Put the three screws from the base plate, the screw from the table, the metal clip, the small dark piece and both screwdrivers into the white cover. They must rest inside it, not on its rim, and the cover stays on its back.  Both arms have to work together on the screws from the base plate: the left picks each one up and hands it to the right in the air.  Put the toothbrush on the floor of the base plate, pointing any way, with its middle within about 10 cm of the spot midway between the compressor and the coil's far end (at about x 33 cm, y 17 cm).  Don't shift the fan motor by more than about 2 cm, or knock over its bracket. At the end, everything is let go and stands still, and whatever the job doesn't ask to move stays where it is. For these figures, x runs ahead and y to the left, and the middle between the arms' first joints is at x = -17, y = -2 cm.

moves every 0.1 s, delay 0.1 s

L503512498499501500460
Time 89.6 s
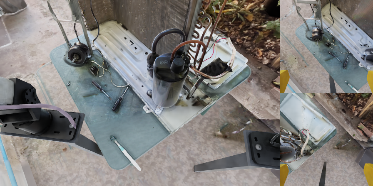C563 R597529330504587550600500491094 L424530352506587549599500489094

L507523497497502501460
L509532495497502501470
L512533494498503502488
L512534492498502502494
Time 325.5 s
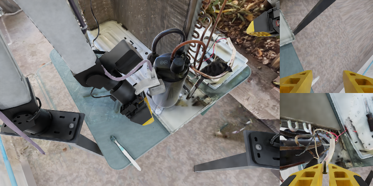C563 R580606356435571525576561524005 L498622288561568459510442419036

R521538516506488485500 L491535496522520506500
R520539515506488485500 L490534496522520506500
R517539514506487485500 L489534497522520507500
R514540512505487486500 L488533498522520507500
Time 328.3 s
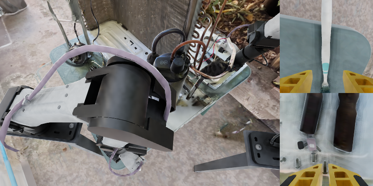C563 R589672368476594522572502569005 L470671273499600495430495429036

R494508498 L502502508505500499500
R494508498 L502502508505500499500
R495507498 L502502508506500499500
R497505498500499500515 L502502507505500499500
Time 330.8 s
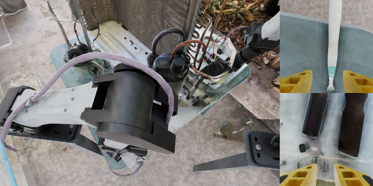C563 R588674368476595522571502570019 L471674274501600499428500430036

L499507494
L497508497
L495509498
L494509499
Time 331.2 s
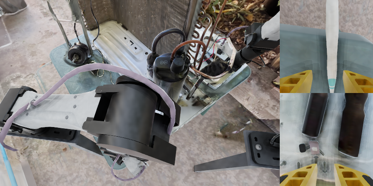C563 R588674368476595522571502570019 L472676272501600499426500432036

L497507499
L498506499
L499506498
L498505499
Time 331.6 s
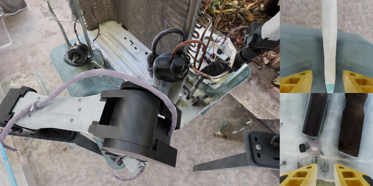C563 R588674368476595522571502570019 L472679272500600499426499432036

L498502499
hold
hold
hold
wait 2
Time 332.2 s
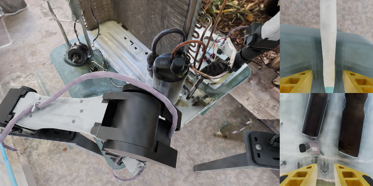C563 R588674368476595522571502570019 L471680272499600500427499432036

hold
L501500499500500499494
L501500499500500499494
L500500500500500500488
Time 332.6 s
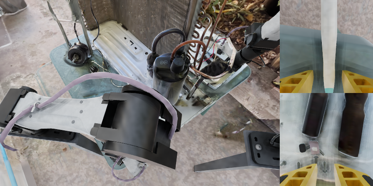C563 R588674368476595522571502570019 L472680272500600499427500432032

L499500500500500500488
L499500500500500500488
L499500500500500500489
L500500500500500500491
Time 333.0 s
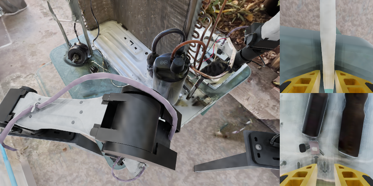C563 R588674368476595522571502570019 L472680272500600499427500431015

L500500500500500500493
L500500500500500500495
L500500500500500500495
L500500500500500500504
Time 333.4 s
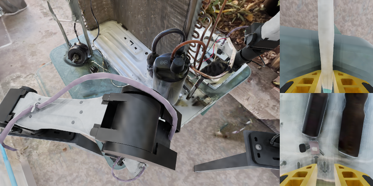C563 R588674368476595522571502570019 L472680272500600499427500431012

hold
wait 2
R500496500 L503499500
R501491501 L505498499500500499500
R501482502 L508496499500500498500
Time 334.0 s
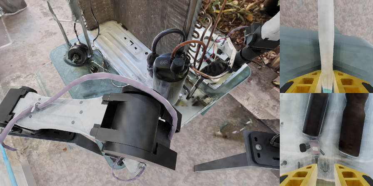C563 R588674367476595521571503570019 L472680272500600499427500431012

R502471507 L510494498500500497500
R505461513504500499500 L509483498
R508454521507500499500 L509471498
R510456521507501498500 L506460505
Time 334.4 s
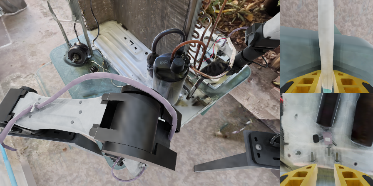C563 R587671364475595516571507570019 L472678271501600499427500432012

R510463516505503498500 L502457512
R511468512503504498500 L495457518
R510475510503504498500 L496471516
R512474511503505498500 L495479522500501500500
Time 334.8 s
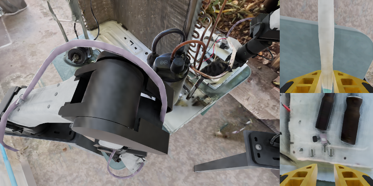C563 R588663365476595518571505570019 L472665275503600499428502430012

R514472511503507498500 L493484531500500500500
R515469511502509498500 L488482540
R513472513503508498500 L492486528
R516473512503508497500 L494488527500504499500
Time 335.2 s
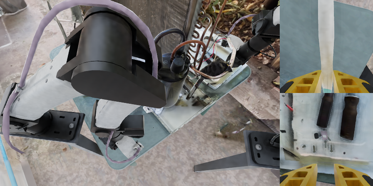C563 R588659365477596517573505568019 L467661285501600499433501426012

R517473509502509497500 L493489532500504499500
R519471507502510497500 L491488540500502498500
R518473510503509498500 L494489529500504498500
R519473511503509498500 L493490528499505499500
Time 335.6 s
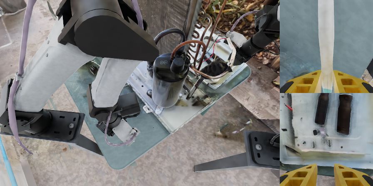C563 R590656365479597516576505565019 L465660295502600500435501424012

R519473509503509497500 L493490533499505499500
R520470509503510497500 L492490541499503499500
R518472510503508497500 L498491530500505498500
R516475510503508497500 L502492532501506497500
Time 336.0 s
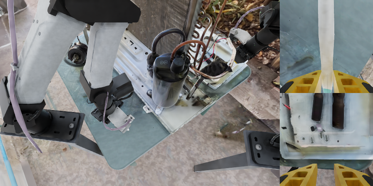C563 R592652364482597516579505561019 L459658305499600498437498423012

R515478509503507498500 L501492537500504497500
R515478508503507498500 L499491546501502497500
R515478509504506498500 L503492537501503496500
R514480510504506498500 L504492536502504496500
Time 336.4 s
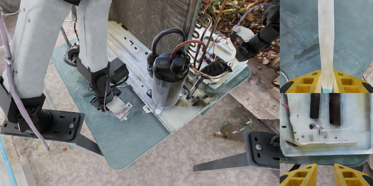C563 R594649364483597515581505558019 L457657317500600498438498422012

R512482509504505498500 L501493539501503497500
R511484508504504498500 L500492547501501497500
R511484508504504499500 L503492539502502497500
R511484510504504499500 L504492539502503497500
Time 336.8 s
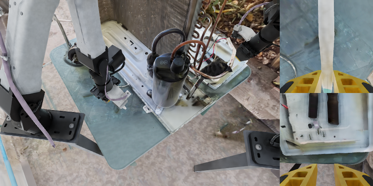C563 R594649364484597515582505557019 L456657326499600497439497421012

R509485510504504499500 L503493540501502498500
R505491507502502499500 L502493550502500497500
R502497503 L502494539502501497500
L500497534501501498500
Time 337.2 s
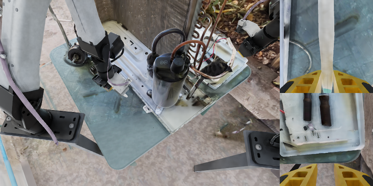C563 R597645366485597519584502555019 L457656339501600499439500420012

L498500533499501500500
L499502541499500500500
L498502532
L499503531499500499500
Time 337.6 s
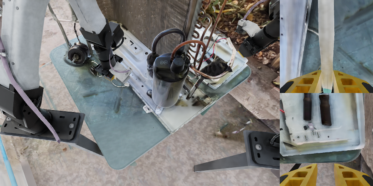C563 R597645366485597519584502555019 L458656353502600500441501420012

R500500502 L499505532498499500500
R500500502 L500506540
L500503531
L501504531500499500500
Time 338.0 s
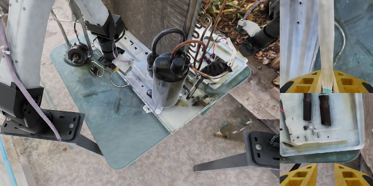C563 R597645366485597519584502555019 L460658364501600500442501419012

L502506532
L503508540499498500500
L500505531
L501505532
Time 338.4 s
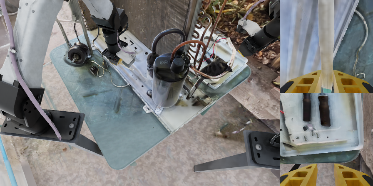C563 R597645367485597519584502555019 L462660373501600499443500418012

L503508532499498500500
L506511540
L502507529499498500500
L501513527500497500500
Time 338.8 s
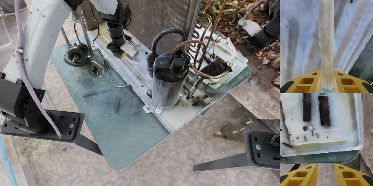C563 R597645367486597519584502555019 L465662384501600499444500417012

L501521527499497500500
L502529530499497501500
L498521519499497501500
L495521513
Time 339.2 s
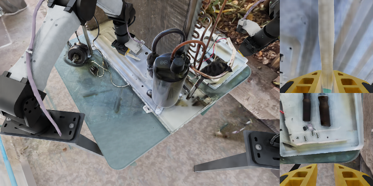C563 R597645367486597519584502555019 L469671393501600499444499417012

L494522512
L493517510
L490511503
L490503501498498501500
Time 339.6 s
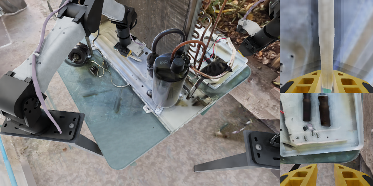C563 R597645367486597519584502555019 L470676396501600500445500417012

L490500503
L491501502
L490501502
L492501502499498500514
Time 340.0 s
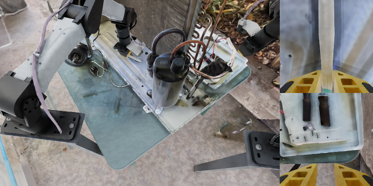C563 R597645367486597519584502555019 L469676396501600499445500416012

L495501500499499500513
L499501499500500500508
hold
L501500498
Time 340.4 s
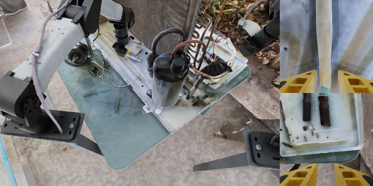C563 R597645367486597519584502555019 L467676397501600499447499415024

L501500498
L501489499
L501478501
L501464499
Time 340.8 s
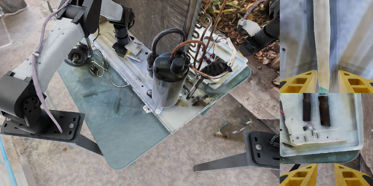C563 R597645367486597519584502555019 L467676396500600498447498415024

L502449499
L505438504504500498500
L507436507506500497500
L507442505507500497500
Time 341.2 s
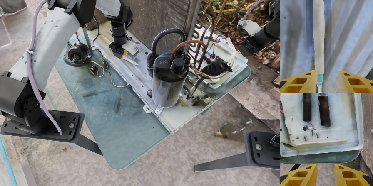C563 R597645367486597519584502555019 L464665389498600492447493416024

L506452500506500498500
L505461498504500498500
L506467499504500498500
L507469502505500498500
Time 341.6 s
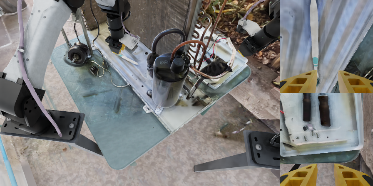C563 R597645366485597519584502555019 L463657386498600493447493415024

L509470504506500498500
L510470506506500497500
L510471506506501498500
L510472506505501498500
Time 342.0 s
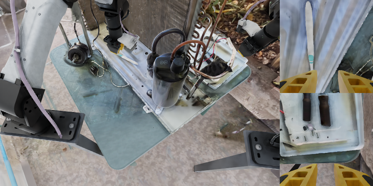C563 R597645366485597519584502555019 L462654384498600493448493415024

L510473505505501498500
L510474505505501498500
L510476506505501498500
L510478507505501498500
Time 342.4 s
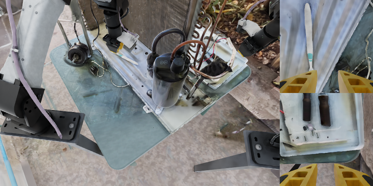C563 R597645366485597519584502555019 L462651383498600493448493415024

L510480507505501498500
L510480508505501498500
L510480508505501498500
L510480509505501498500
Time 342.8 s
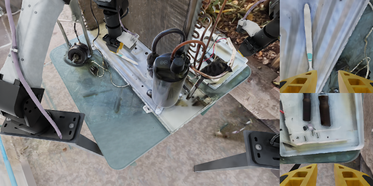C563 R597645366485597519584502555019 L462651383498600493448493415024

L509483509505501498500
L506490506503500498500
L501497501
L499502498
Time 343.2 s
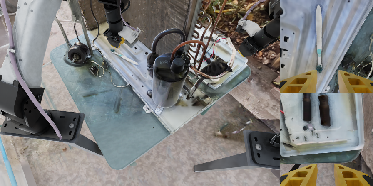C563 R597645366485597519584502555019 L465646386500600498447498415024

L499502498
hold
hold
hold
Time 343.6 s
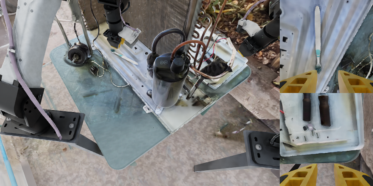C563 R597645366485597519584502555019 L465646385500600498447498415024

hold
hold
hold
hold
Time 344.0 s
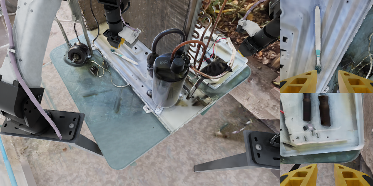C563 R597645366485597519584502555019 L465646385500600498447498415024

hold
hold
hold
hold
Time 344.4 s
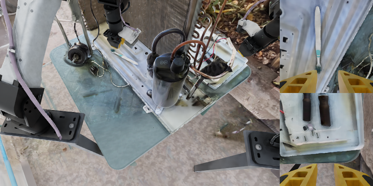C563 R597645366485597519584502555019 L465646385500600497447498415024

hold
hold
hold
hold
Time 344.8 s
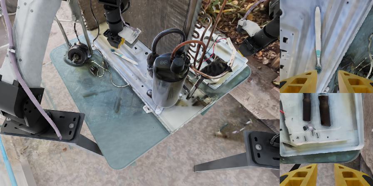C563 R597645366485597519584502555019 L465646385501600497447498415024

done
